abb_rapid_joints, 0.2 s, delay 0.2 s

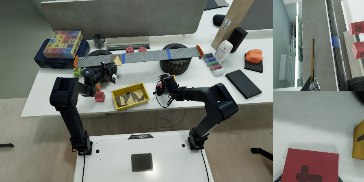R joints 23 89 37 7 8 6, 353 -164 35, 67 16 -73, 25 -97 1, 44. L joints -7 107 46 66 38 99, 456 143 177, 71 -70 5, 15 9 -98, 0. Camera -197 9 858, 55 0 -84, -4 -100 -3
T_ROB_R: MoveAbsJ [23.2,88.5,36.7,6.8,7.9,6.4], vmax, fine, tool0;
T_ROB_R: g_MoveTo 44.4;
T_ROB_L: MoveAbsJ [-7.4,107.4,45.6,66.0,38.1,99.3], vmax, fine, tool0;
T_ROB_L: g_MoveTo 0.1;

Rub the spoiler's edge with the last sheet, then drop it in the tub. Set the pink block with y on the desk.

T_ROB_R: MoveAbsJ [23.4,89.1,36.7,7.9,8.4,6.8], vmax, fine, tool0;
T_ROB_R: g_MoveTo 30.3;
T_ROB_L: g_MoveTo 0.0;
